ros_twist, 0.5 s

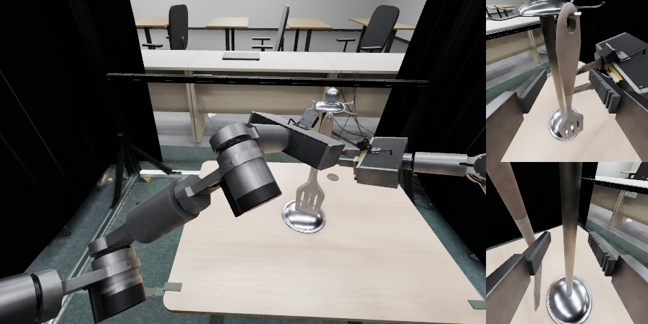R 648 -220 260, 55 78 -32, 82 -58 -1, 43. L 595 -171 349, 68 -62 -39, -68 -73 -2, 48. Base. Head 0 38. Camera 138 1 624, 80 0 -61, 1 -100 1

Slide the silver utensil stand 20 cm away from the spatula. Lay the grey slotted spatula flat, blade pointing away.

right_twist: {linear: {x: 0.011, y: 0.019, z: 0.003}, angular: {x: 0.00, y: 0.00, z: 0.00}}
right_gripper: {position: 0.044}
left_twist: {linear: {x: 0.009, y: -0.009, z: -0.008}, angular: {x: -0.01, y: 0.01, z: 0.02}}
left_gripper: {position: 0.048}
cmd_vel: {linear: {x: 0.000, y: 0.000}, angular: {z: 0.000}}
head: {pan: 0.00, tilt: 0.00}
